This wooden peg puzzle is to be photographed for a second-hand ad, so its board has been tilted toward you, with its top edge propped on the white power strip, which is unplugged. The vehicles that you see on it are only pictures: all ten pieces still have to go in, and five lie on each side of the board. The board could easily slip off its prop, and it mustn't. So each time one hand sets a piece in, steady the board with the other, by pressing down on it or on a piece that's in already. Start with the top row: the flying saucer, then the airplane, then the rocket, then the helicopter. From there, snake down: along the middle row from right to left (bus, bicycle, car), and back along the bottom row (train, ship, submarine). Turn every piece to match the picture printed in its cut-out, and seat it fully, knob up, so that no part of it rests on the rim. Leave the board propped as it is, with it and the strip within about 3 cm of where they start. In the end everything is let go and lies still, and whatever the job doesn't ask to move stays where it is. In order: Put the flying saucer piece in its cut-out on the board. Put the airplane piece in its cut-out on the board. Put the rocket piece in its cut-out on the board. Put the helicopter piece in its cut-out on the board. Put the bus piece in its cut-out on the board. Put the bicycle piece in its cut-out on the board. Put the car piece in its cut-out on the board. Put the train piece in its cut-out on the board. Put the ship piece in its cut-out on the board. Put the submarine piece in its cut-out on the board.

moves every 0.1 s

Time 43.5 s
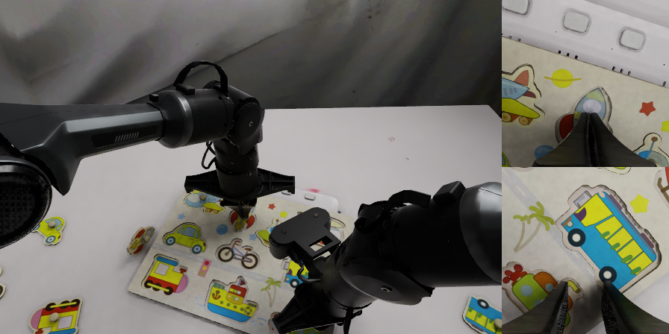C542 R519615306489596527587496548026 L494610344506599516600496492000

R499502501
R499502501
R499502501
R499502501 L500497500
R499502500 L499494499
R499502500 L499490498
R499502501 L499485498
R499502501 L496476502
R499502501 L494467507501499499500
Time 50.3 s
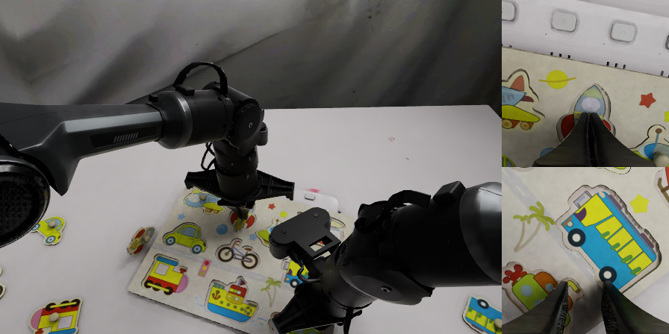C542 R519615306489596528587496548026 L494611344506599516598497480000

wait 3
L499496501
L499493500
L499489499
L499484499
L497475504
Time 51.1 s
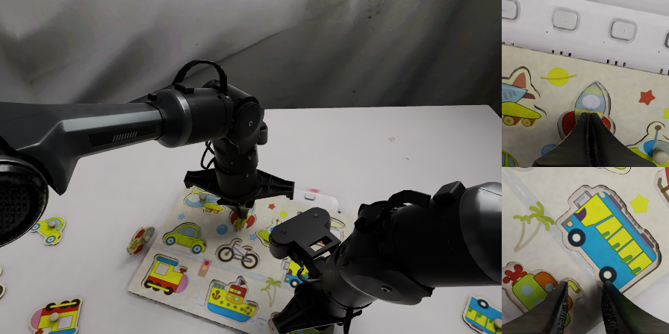C542 R519615306489596528587496548026 L494609343505599515598498480000

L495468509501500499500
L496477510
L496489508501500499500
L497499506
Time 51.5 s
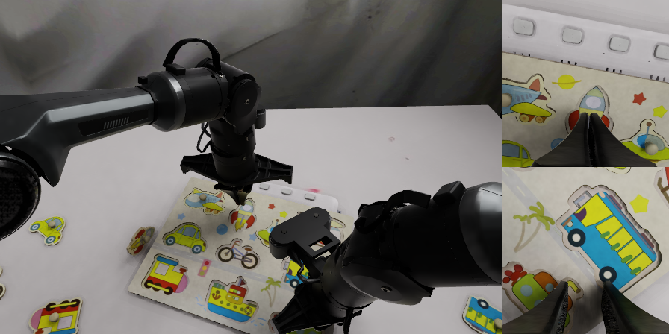C542 R519615306489596528587496548026 L493604346506599516598497480000

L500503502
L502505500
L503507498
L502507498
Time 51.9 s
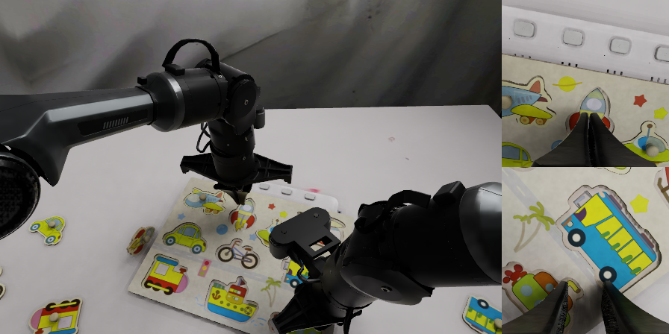C542 R519615306489596528587496548026 L493604346506598516598497480000

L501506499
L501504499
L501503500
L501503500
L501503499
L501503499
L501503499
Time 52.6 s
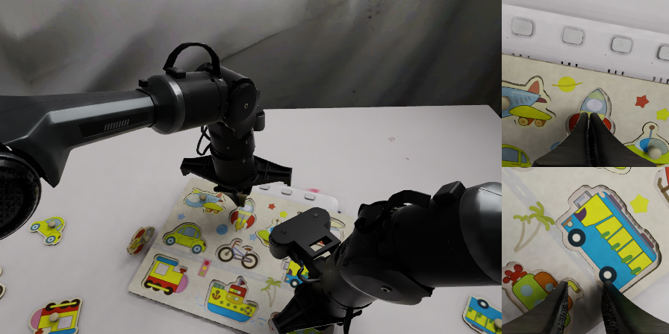C542 R519615306489596528587496548026 L493605346506598517598497480000

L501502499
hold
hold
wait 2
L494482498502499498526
